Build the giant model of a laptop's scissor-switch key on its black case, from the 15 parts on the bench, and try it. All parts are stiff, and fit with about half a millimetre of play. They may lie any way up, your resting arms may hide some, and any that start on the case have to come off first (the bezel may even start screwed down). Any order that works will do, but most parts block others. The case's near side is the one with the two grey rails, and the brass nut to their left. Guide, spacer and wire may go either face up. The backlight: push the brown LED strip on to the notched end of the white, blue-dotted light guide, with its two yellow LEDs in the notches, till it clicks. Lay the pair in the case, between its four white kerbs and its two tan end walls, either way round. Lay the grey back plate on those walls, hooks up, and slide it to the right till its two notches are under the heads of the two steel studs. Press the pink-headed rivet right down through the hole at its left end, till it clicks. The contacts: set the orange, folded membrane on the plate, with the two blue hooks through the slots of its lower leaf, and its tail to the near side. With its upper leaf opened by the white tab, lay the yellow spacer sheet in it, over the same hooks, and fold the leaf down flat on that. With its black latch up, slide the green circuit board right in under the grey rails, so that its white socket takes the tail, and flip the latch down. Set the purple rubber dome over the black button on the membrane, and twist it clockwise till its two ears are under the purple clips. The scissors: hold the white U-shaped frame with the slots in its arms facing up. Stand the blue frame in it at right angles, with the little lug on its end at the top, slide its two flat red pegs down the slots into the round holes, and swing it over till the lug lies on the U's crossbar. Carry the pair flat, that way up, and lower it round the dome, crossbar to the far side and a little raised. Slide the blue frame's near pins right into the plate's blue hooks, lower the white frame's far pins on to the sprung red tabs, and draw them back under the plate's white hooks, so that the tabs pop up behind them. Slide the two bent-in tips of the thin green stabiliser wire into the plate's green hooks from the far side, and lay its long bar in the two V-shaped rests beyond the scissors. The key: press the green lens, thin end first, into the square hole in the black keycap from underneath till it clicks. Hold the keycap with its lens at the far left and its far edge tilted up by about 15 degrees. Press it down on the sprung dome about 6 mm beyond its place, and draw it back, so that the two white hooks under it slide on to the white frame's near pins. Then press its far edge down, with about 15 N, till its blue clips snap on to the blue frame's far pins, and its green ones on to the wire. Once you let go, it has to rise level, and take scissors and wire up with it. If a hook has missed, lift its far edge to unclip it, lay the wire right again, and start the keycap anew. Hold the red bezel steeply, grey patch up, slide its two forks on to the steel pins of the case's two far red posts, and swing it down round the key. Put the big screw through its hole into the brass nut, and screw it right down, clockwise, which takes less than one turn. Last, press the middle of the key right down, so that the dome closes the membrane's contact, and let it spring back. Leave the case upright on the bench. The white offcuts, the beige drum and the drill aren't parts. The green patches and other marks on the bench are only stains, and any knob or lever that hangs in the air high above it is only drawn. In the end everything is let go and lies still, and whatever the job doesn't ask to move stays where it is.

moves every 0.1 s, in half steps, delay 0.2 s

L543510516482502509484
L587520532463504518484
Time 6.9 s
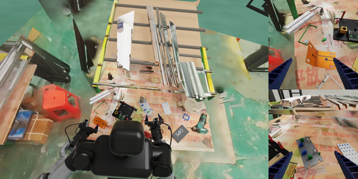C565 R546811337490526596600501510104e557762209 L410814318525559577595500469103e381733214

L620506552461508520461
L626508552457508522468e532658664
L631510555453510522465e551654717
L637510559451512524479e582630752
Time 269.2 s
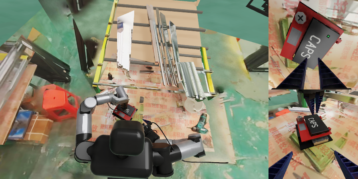C565 R512813316441543568575499566102e603736267 L483814354500600500501500600028e428717324

L502472500500500500522
L502468500500502500512
L504468502
L502468500
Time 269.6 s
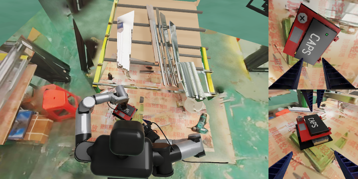C565 R512813316441543568575499566102e603736267 L483809354500600500501500600048e427714325

L504468500
L502474500
L502486500
L502496500
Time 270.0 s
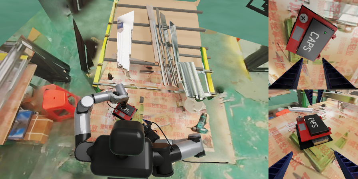C565 R512813316441543568575499566102e603736267 L483803354500600500502500600049e426711325

hold
hold
hold
hold
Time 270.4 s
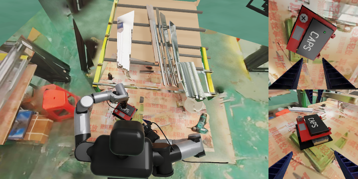C565 R512813316441543568575499566102e603736267 L483802354500600500502500600049e426710325

hold
hold
hold
hold
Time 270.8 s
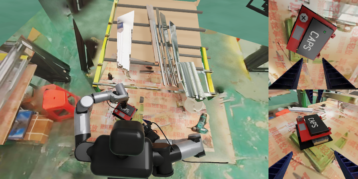C565 R512813316441543568575499566102e603736267 L483802354500600500502500600049e426710325

hold
hold
hold
hold
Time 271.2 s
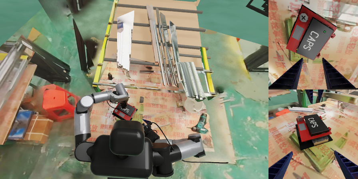C565 R512813316441543568575499566102e603736267 L483801354500600500502500600049e426710325

done
